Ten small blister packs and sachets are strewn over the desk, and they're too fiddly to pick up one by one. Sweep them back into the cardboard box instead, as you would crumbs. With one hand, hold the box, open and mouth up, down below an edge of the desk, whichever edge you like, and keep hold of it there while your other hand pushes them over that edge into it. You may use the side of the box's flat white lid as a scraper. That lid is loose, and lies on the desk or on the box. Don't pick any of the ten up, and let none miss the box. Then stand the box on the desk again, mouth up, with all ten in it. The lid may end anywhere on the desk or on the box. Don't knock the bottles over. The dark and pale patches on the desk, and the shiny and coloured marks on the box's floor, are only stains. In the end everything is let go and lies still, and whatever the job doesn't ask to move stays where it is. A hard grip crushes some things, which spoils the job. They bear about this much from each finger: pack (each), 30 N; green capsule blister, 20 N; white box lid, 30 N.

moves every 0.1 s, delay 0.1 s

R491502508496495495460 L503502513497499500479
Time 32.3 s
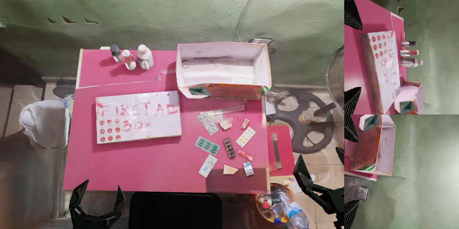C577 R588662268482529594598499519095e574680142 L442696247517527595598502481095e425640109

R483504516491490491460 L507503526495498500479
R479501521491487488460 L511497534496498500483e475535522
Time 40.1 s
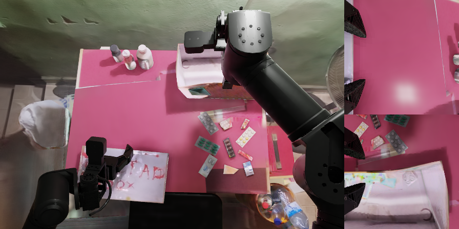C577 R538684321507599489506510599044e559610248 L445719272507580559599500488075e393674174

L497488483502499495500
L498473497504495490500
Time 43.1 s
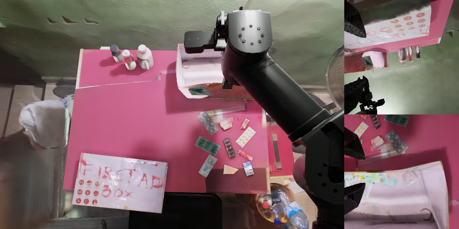C577 R538684321507599489506510599044e559610248 L443695215519508598517402504075e424618104

L501501494501498496500e484502504
L501501497e483502504
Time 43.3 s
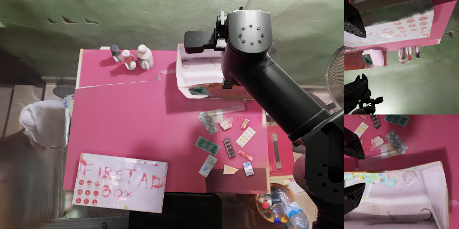C577 R538684321507599489506510599044e559610248 L443695213517506598514401504075e423618105

L504501499
hold
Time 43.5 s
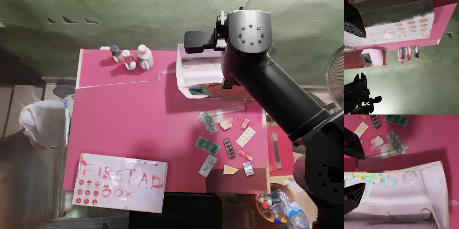C577 R538684321507599489506510599044e559610248 L443695213517506598513401504075e420618105

hold
hold
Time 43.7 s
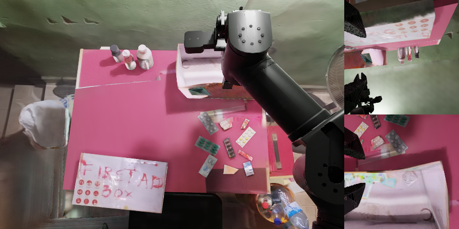C577 R538684321507599489506510599044e559610248 L444696213517506598513401504075e420619105

R500506499 L502514501501498498500
R501512499 L504528501502496496500
R502517498 L506534503502495495500e498542506
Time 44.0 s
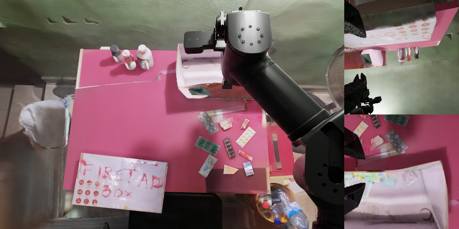C577 R537685321507599490506510599044e559610248 L444699213516505599511401503075e421623106

R503517497 L507534504502495494500e494542510
R502517497 L510531506503497494500
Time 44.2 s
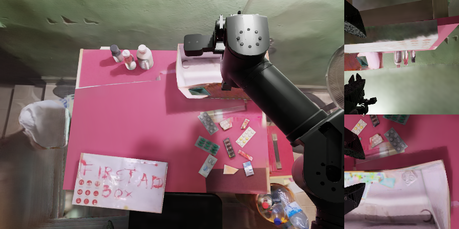C577 R537688321507599490506510599044e560611249 L445706213511503599507400503075e421631107

R502517497 L508529508503496495500
R502518497 L505521514502497496500
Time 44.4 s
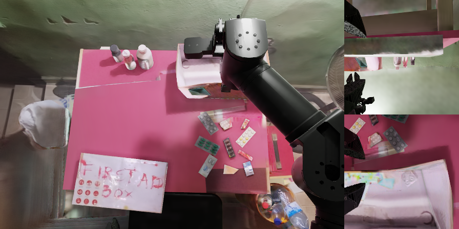C577 R538691320507599490506510599044e560613249 L446713214509501600503400501075e422638109

R502517497 L505514518e489525513
R502516498 L502506521e481520513
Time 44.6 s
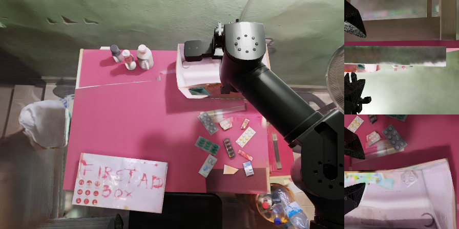C577 R538694320507599490506510599044e560614248 L447716216507500600501400500075e423644110

R502514498 L504501521
R502512498 L503498518
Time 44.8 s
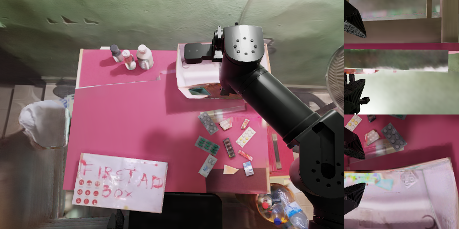C577 R538697320507599489506510599044e560616248 L448718220507500600501400500075e420647113

R501507499 L501498510
R501506499 L501499508e489506507
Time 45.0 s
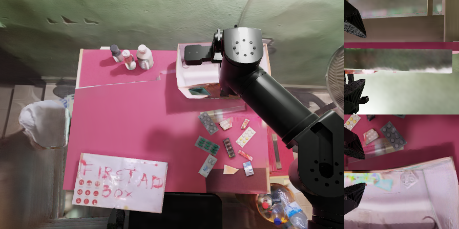C577 R538699319507599489506510599044e560617248 L448718223507500600500400500075e419649114

R501506499 L501499509e487507508
R501506499 L503498510
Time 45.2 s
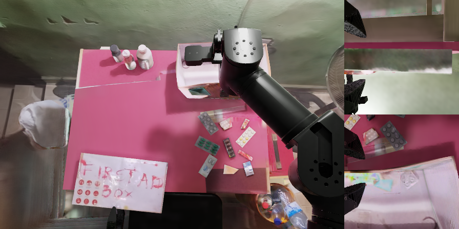C577 R538700319507599489506510599044e560617248 L448718225507500600501400500075e417650115

R501505499 L502498509
R501505499 L500499508
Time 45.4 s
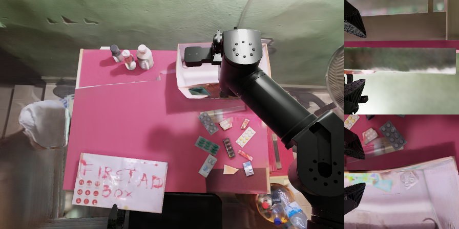C577 R538700319507599489506510599044e560617248 L448718227507500600501400500075e416651116

R501505499 L500498507
R501505499 L500499507
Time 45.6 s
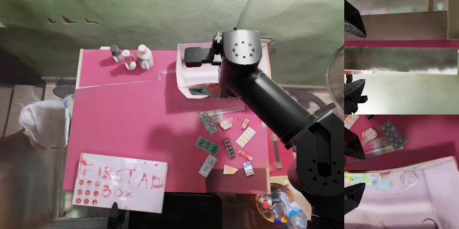C577 R538701319507599489506510599044e560618248 L448718228507500600500400500075e416652117

R501504500 L500499506e492505506
R501503500 L500499504e492503505
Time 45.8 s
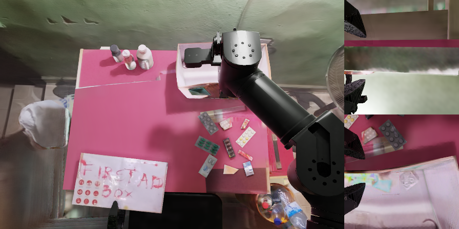C577 R538702319507599489506510599044e560618248 L448718229507500600501400500075e416652117

R501502500 L502498502
hold
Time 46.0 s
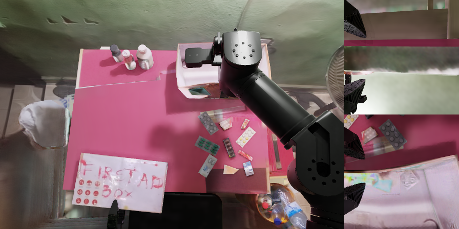C577 R539702319507599489506510599044e560618248 L448717230507500600501400500075e414653118

hold
hold
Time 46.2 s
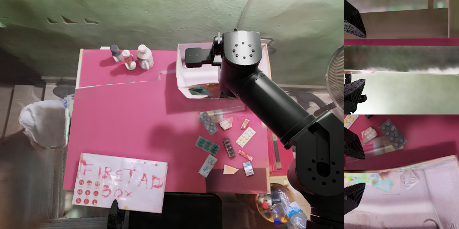C577 R539702319507599489506510599044e560618248 L448717230507500600501400500075e414653118

hold
hold
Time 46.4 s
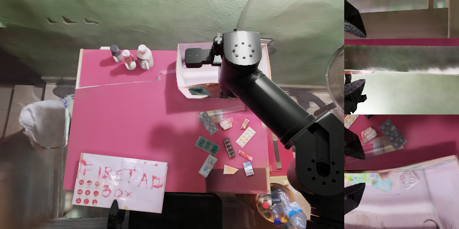C577 R539702319507599489506511599044e560618248 L448717230507500600500400500075e414653118

hold
R500500500500500500460 L500500500500499500460
R500500500500500500460 L500500500500499500460
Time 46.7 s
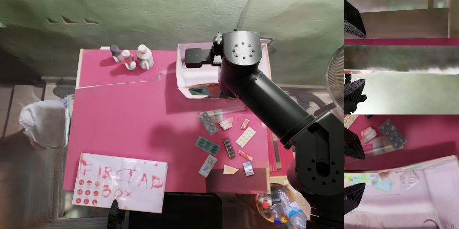C577 R539702319507599489506511599040e560618248 L448717230507500600500400500071e414653118

R500500500500500500465 L501500500500500500463
R500500500500500500484 L500500500500500500481
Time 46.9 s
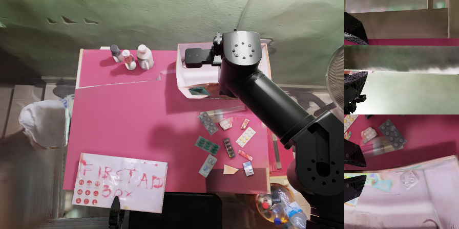C577 R539702319507599489506510599011e560618248 L449717230507500600500400500043e414653118

R500500500500500500495 L500500500500500500492
R500500500500500500495 L500500500500500500495
